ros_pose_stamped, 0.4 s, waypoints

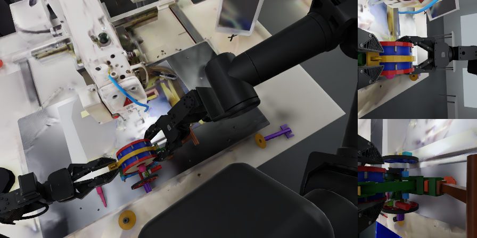R 311 16 141, 3 64 -77, -100 1 -3, 62. L 311 134 182, -3 -96 -29, -100 4 -3, 24. Camera 137 14 757, 35 -19 -92, -47 -88 0
right_pose: {position: {x: 0.3115, y: 0.0157, z: 0.1414}, orientation: {x: -0.665, y: 0.665, z: 0.230, w: 0.249}}
right_gripper: {position: 0.0620}
left_pose: {position: {x: 0.3108, y: 0.1344, z: 0.1817}, orientation: {x: 0.552, y: -0.584, z: 0.420, w: 0.421}}
left_gripper: {position: 0.0237}

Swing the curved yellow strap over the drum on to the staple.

right_pose: {position: {x: 0.3117, y: 0.0154, z: 0.1412}, orientation: {x: -0.665, y: 0.665, z: 0.230, w: 0.250}}
right_gripper: {position: 0.0206}
left_pose: {position: {x: 0.3111, y: 0.1349, z: 0.1731}, orientation: {x: 0.540, y: -0.571, z: 0.435, w: 0.439}}
left_gripper: {position: 0.0000}
